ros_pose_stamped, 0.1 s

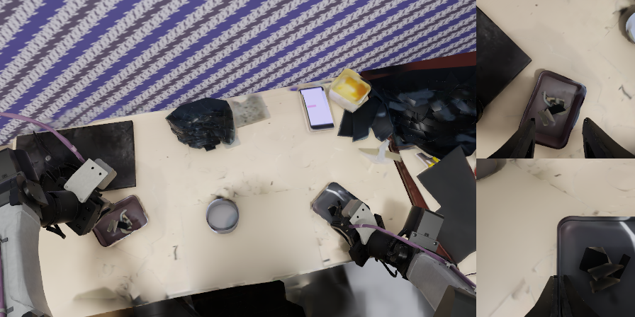R 254 -205 44, 52 62 -59, 75 -66 -5, 2. L 284 297 155, 34 -35 -87, -61 -79 8, 35. Camera 62 27 875, 40 -1 -92, -1 -100 0
right_pose: {position: {x: 0.2542, y: -0.2046, z: 0.0438}, orientation: {x: -0.817, y: -0.356, z: -0.404, w: 0.205}}
right_gripper: {position: 0.0018}
left_pose: {position: {x: 0.2842, y: 0.2971, z: 0.1546}, orientation: {x: 0.919, y: -0.304, z: 0.224, w: 0.115}}
left_gripper: {position: 0.0354}

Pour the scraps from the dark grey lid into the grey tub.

right_pose: {position: {x: 0.2445, y: -0.1873, z: 0.0737}, orientation: {x: -0.814, y: -0.374, z: -0.381, w: 0.228}}
right_gripper: {position: 0.0000}
left_pose: {position: {x: 0.2784, y: 0.2883, z: 0.1204}, orientation: {x: 0.852, y: -0.405, z: 0.293, w: 0.158}}
left_gripper: {position: 0.0347}
